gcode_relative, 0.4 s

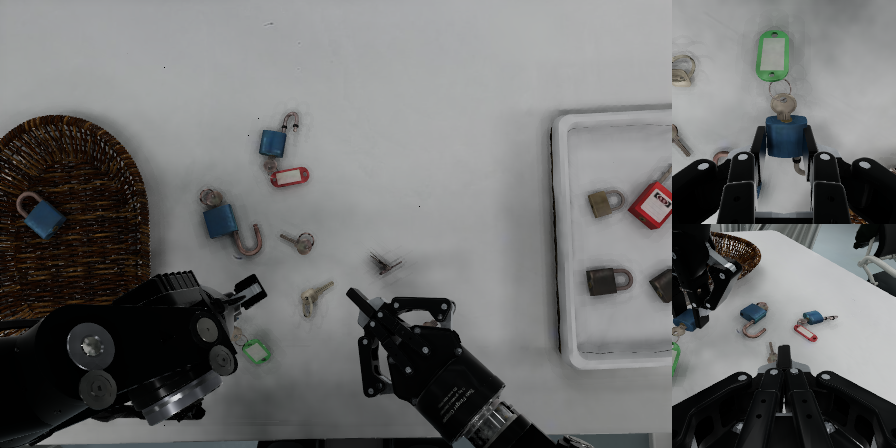R 302 -6 110, 65 68 -34, 75 -63 19, 0. L 283 151 54, 4 2 -100, -53 85 0, 30. Camera 311 5 703, 12 2 -99, 1 -100 -2

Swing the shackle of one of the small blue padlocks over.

T1 G91 G1 X0.2 Y-0.3 Z-0.3
T2 G91 G1 X4.9 Y-11.7 Z25.5 A-3.7 B-1.2 C-39.5 S0.0
